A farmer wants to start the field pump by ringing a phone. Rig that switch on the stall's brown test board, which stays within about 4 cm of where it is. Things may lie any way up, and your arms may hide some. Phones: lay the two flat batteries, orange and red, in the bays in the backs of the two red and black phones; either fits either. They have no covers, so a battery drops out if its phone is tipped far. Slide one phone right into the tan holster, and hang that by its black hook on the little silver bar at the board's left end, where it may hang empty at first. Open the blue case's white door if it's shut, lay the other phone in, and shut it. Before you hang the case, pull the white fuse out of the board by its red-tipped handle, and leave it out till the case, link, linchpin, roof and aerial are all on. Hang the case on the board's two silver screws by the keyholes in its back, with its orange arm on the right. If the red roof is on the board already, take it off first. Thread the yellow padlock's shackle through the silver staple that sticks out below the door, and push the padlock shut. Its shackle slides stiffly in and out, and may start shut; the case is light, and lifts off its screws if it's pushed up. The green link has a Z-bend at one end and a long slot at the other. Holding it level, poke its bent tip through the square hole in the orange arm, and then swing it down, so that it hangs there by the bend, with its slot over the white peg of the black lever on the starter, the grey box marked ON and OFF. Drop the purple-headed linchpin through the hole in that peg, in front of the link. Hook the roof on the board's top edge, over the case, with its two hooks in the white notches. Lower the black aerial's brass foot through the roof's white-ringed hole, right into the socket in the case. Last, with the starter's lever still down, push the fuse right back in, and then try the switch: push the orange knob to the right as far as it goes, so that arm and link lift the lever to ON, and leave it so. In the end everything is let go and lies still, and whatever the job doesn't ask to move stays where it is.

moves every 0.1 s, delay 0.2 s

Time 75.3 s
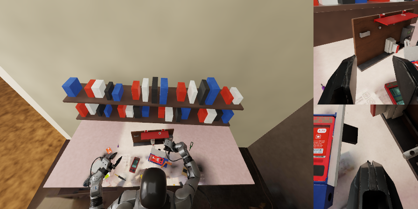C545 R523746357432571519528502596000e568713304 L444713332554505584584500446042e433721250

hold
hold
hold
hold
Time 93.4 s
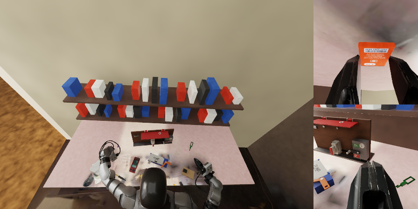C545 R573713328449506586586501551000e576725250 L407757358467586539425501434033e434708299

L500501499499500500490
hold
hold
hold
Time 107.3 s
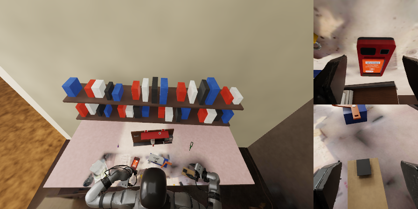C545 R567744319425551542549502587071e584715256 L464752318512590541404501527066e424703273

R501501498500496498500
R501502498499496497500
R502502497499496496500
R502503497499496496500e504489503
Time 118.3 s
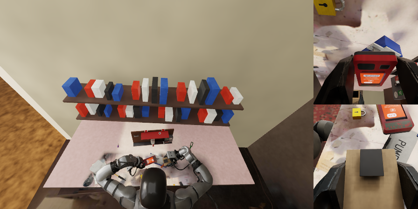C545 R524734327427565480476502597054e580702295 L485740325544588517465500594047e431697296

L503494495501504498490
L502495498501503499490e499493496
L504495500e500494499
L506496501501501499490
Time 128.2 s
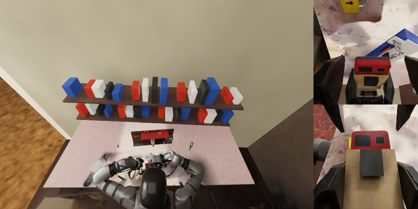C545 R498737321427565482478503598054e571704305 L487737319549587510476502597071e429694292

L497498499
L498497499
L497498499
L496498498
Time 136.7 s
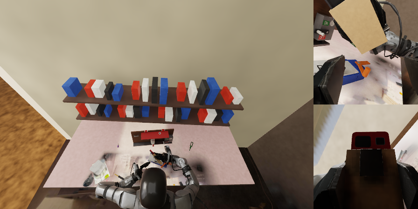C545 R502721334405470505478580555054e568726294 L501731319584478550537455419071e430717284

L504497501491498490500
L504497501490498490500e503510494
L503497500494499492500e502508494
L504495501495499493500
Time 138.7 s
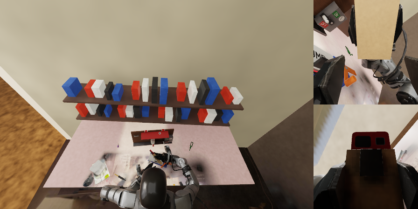C545 R502721334405470505478580555054e568726294 L505731322570475567523420445071e434727281

hold
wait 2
L503499503
L507498505500502501500
L508499507
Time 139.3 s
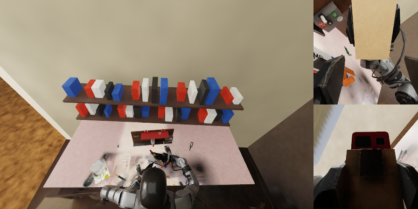C545 R502721334405470505478580555054e568726294 L505730322570474566522420445071e434727282

L508500508499502501500
L507500508499502500500
L506500508
L505500507499501501500
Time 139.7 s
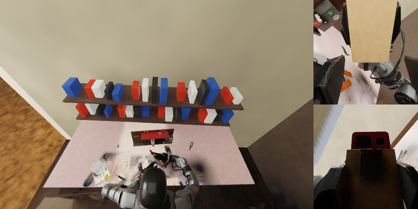C545 R502721334405470505478580555054e568726294 L509729324572473564521420444071e435727284

L505500507
L504500507499501501500
L503500506
L502500506
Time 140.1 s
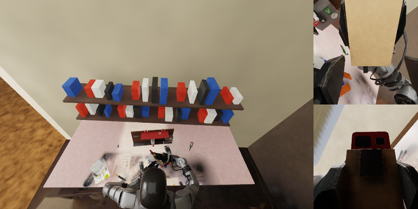C545 R502721334405470505478580555054e568726294 L510729325573474563520420444071e436727286

L502499506
L503499507
L503499507
L503499507
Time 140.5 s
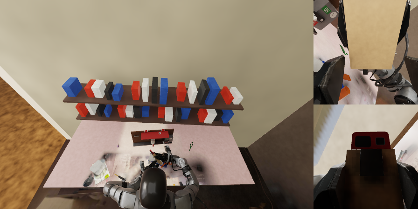C545 R502721334405470505478580555054e568726294 L512728326574474562519420444071e437727287

L503499506
L503499506
L502499506
L502499507
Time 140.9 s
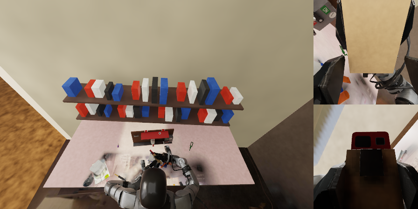C545 R502721334405470505478580555054e568726294 L513728327574474562519420444071e438728288

L502499507
L501499505
L500500504
L499500503
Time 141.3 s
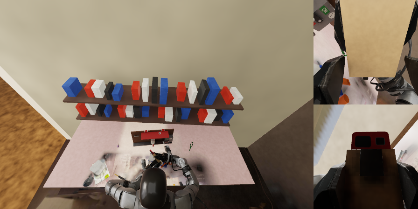C545 R502721334405470505478580555054e568726294 L514728328574475562519420444071e438728289

L499500503
L500499503
L500500503
L500500502
hold
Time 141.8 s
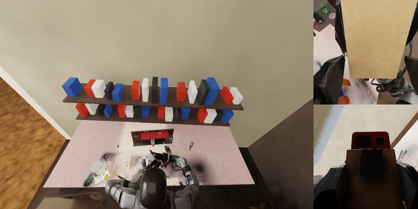C545 R502721334405470505478580555054e568726294 L514728329574475563520420444071e439728289

hold
hold
L500500500500500500471
L500500500500500500471
L500500500500500500483
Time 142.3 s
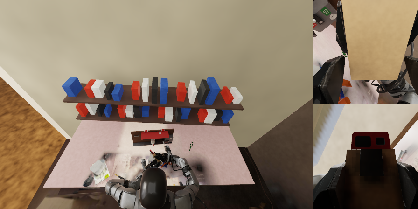C545 R502721334405470505478580555054e568726294 L514728329574475563520420444059e439728289

L500500500500500500488
L500500500500500500488
L500500500500500500488
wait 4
R500500500500500500518
R500500500500500500518
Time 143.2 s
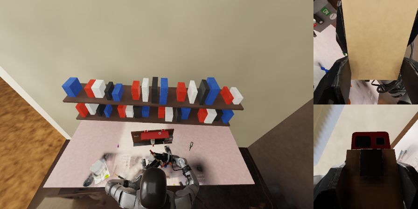C545 R502721334405470505478580555054e568726294 L514728329574475563520420444054e439728289

R500500500500500500513
L500498500
L500498500
hold
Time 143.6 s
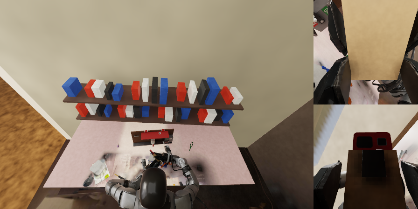C545 R502721334405470505477580555071e568726294 L514728329574476563521419444054e439728289

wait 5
R509503500
R516505500
R520508501
R513507501
R511507500
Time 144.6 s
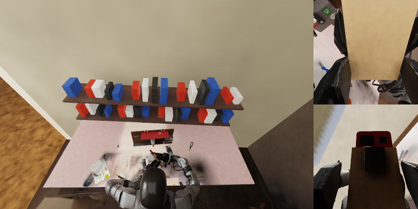C545 R506722334405468505476580555071e569726293 L514728329574475563521420444054e439728289

R511507500
R511507500
R509506500
R508506500
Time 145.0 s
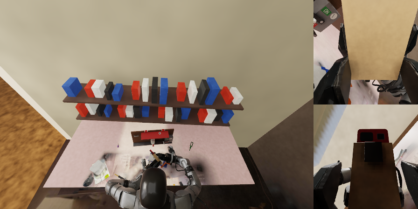C545 R509722334405468505476580556071e570725293 L514728329574475563520420444054e439728289

R508506500
R507506500
R507507500
R507506500
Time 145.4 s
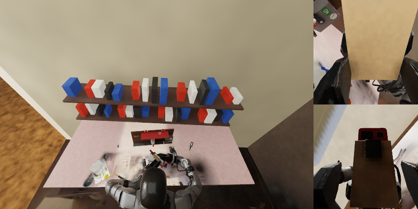C545 R511723334405468505476579556071e571725292 L514728329574475563520420444054e439728289

R505506501
R503505500
R502504500
R501503500
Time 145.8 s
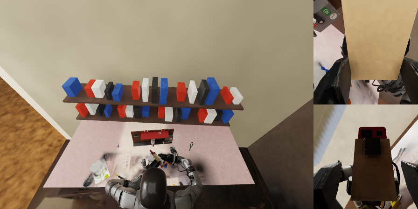C545 R513724334405468505476580555071e572724292 L514728329574475563520420444054e439728289

R501503500
R501503500
R501502500
hold
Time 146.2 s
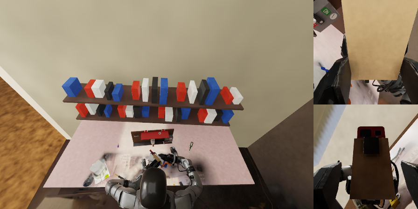C545 R513724334405469505477580555071e572724292 L514728329574475563520420444054e439728289

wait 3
R504500500502503498500 L495500504500498503490
R508500500504505496500 L490500507500495507490
R509497500506507495500 L486500510500493509490
R508494500506507496500 L487500510500493509490
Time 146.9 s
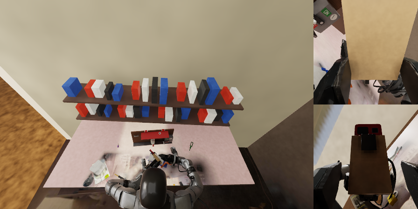C545 R514726334404472507480580556071e573724291 L513728330573476564522420444054e438727289

R509493500506507496500 L486500511500493509490
R510492500507508496500 L486500511500493510490
R511492501507508496500 L485501510500493510490
R510492500507507496500 L487501509500494509490
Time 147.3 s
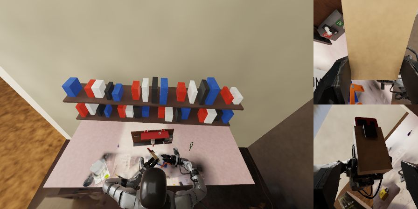C545 R518726333403479514492578562071e577723286 L509727334570483569535424446054e435724290

R511492501507507496500 L486501509500493509490
R512493500507508495500 L485501510500492510490
R512493500507508495500 L484502510501492510490
R511492500507507496500 L486501509501493509490
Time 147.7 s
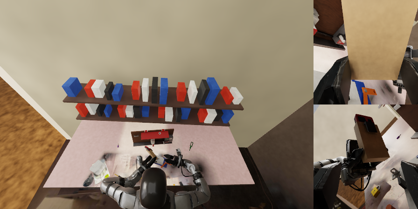C545 R522725333403485521504574567071e580721281 L504727337566490575548429449054e433720289

R512492501507507496500 L486502509501492509490
R514493500507507495500 L485502509501491509490
R515493500508508494500 L483502509501491510490
R513493500507507495500 L484501508501492509490
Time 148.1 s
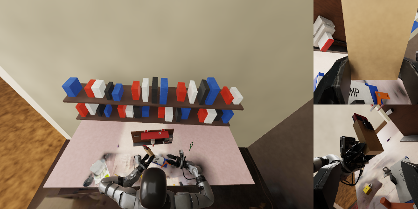C545 R527725332405492530517568571071e583718275 L499728340559496581560436453054e431717289

R513493500507507495500 L485501508501492509490
R515493500508507495500 L485502508501492509490
R516493500508508494500 L483502509501491510490
R515494500508507494500 L484502509501492509490e497498495
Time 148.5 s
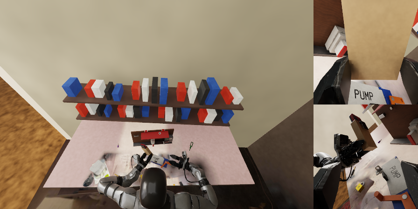C545 R531724331407496536526563573071e585715271 L495728343552499585569442457054e431715289

R515494500508507494500 L485502508501492509490e498499495
R516494501508507494500 L484502509502492509490
R517494501508508493500 L483501509502491510490
R517493500508508493500 L482503509502491510490
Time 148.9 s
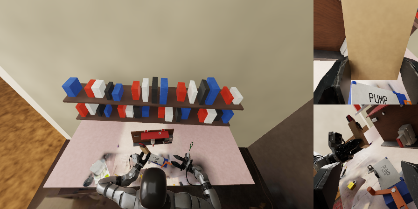C545 R537723330411500545538554575071e586712265 L490728345544503590578450463054e430714288

R517493500508508494500 L482504509502490510490
R518493501508507494500 L482503510502491510490
R518493502507507494500 L482502510502491509490
R518493501507507494500 L482502510502491509490
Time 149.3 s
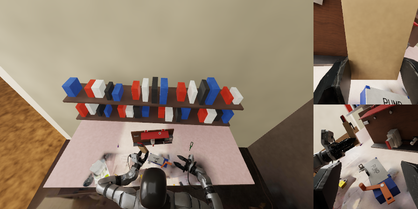C545 R542722330415503552547547575071e587709260 L486728347537504593585458468054e430714288

R513494500506505495500 L485502508501492507490
R513494501506506495500 L486502508501492508490
R515495501506507495500 L485502508501491508490
R518495501506508495500 L483502509502491509490
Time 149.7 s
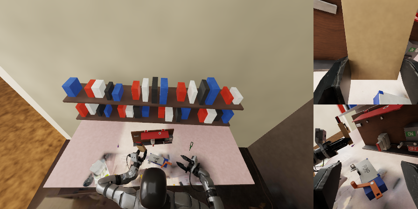C545 R547720329419505558555539574071e587708256 L482729350529505596590465474054e430713288

R519494501507508494500 L482501510502491509490
R515495501505506495500 L485501508502492507490
R515495501505506495500 L485501508501492507490
R516495501505507495500 L484501509501491507490
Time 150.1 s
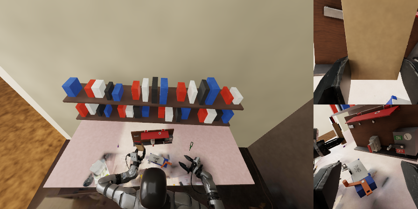C545 R553719329424506564563532571071e586707253 L479729352521505598594473481054e430713289

R519495500506509495500 L482500511502490508490
R520495500506509494500 L482500511502489509490
R515496500505506495500 L485500509502492507490
R515495501505506495500 L485499509501492507490
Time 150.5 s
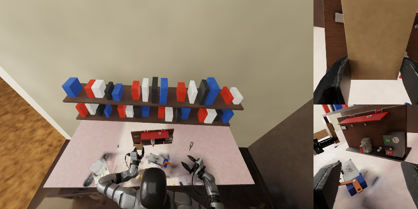C545 R558718329430507571571523567071e585706250 L475729355511504599598481489054e430713290

R517495500505508495500 L484498510501490507490
R521496500505509494500 L484498512501489508490
R520495500505509494500 L483499512501489508490
R515495500504507495500 L485499509501491507490
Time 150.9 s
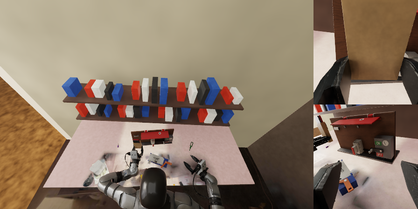C545 R562716329435507575575517564071e584706248 L473729357505503600599487495054e431714291

R516496499503507496500 L486498510501492506490
R515496499503507496500 L488497511500493505490
R515496499504507496500 L488497512500493505490e502504502
R515497499504507495500 L488499511500493504490e502505501
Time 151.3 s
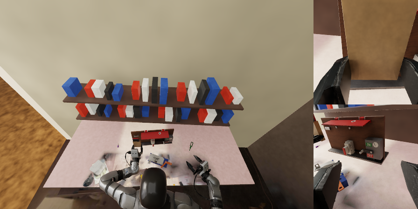C545 R567715328440507580580510559071e583706246 L471728360498502600600493502054e432714293

R514497499503506495500 L488499510500493504490
R513498499502506496500 L488498509500494504490
R513498499502506497500 L489498509500494503490
R510499499501504498500 L489499507500495502490
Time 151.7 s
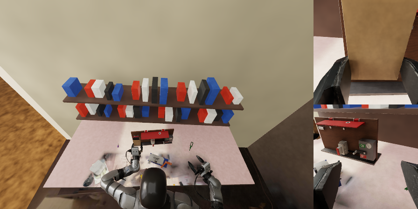C545 R570713328445506583584504555071e582707244 L470728363494502600600498506054e433716294

R507500499501503498500 L490499507500496502490
R506500499 L490499507500496501490
R505500499 L490499508500496501490
R505501499 L492499508501497501490
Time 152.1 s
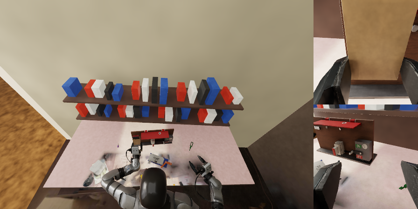C545 R571713328447505585585502553071e582707243 L469728364492502600600499508054e434716294

R505501499 L492499508501497501490
R504501500 L491498508501497501490
R503500500 L491497508501497501490
L491497508501497500490
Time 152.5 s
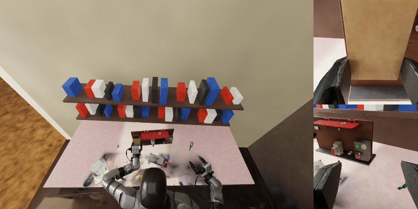C545 R572713328448505585585501552071e582707243 L468729366492502600600499508054e434716295

L492498508500496500490
L492498508500496500490
L491498508500497500490
L490499508500497501490
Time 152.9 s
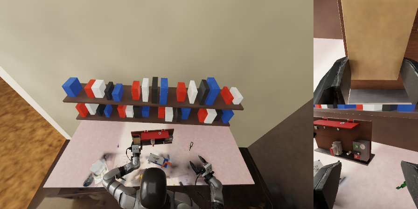C545 R572713328449505586586500551071e582707243 L469729368491502600600499509054e435716296

L491498507501497501490
L491497506501496501490
L492497504501497500490
L492496503501497500490
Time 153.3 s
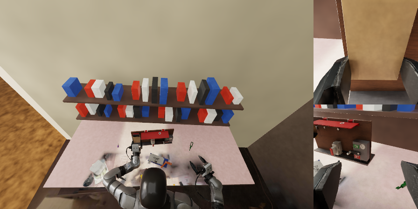C545 R572713328449505586586500551071e582707243 L468730369491502600600500509054e435717296

L492496503501497500490
L492497503501497500490
L493498502
L496498502
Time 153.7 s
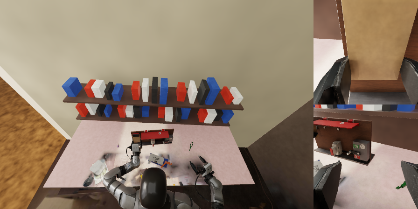C545 R572713328449505586586500551071e582707243 L467729370490502600600500510054e436717296

L498498501
L498499501
hold
hold
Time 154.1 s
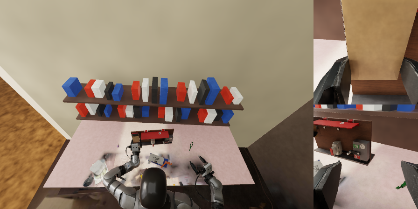C545 R573713328449505586586500551071e582707243 L466729370489501599599499511054e436717297

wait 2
L500501501
L500502502
L500503504
L502503504499500500490
L502503504
L502503504
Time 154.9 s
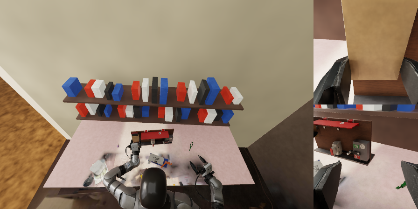C545 R573713328449505586586500551071e582707243 L466729371488501599599500512054e436717297

L501505503
L502505502
L502505501
L502505500
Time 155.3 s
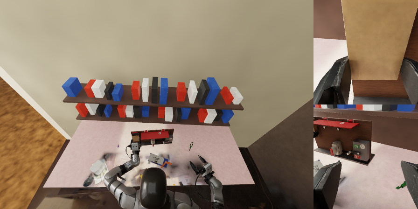C545 R573713328449505586586500551071e582707243 L466730372488501599599499512054e437717297

L502505500
L502505500
L502505499
L502505499
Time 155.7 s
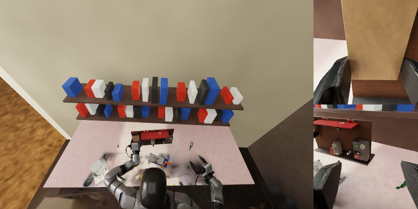C545 R573713328449505586586500551071e582707243 L466730373488501599599499512054e437718298

L502504499
L502503499
L502502499
hold
